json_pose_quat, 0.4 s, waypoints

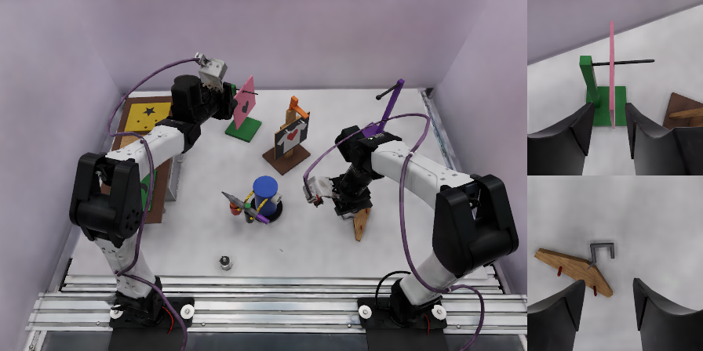R 270 -204 64, -4 21 -98, 95 32 3, 51. L 534 127 200, 86 -44 -25, -44 -90 5, 34. Camera -133 7 827, 54 2 -84, 1 -100 -3
{"right": {"position": [0.270, -0.204, 0.064], "rotation": [0.077, -0.578, -0.809, -0.072], "gripper": 0.051}, "left": {"position": [0.534, 0.127, 0.200], "rotation": [0.159, 0.772, -0.165, 0.593], "gripper": 0.034}}

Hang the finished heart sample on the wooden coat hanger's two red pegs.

{"right": {"position": [0.263, -0.206, 0.061], "rotation": [0.085, -0.575, -0.812, -0.057]}, "left": {"position": [0.520, 0.133, 0.199], "rotation": [0.160, 0.776, -0.166, 0.588]}}
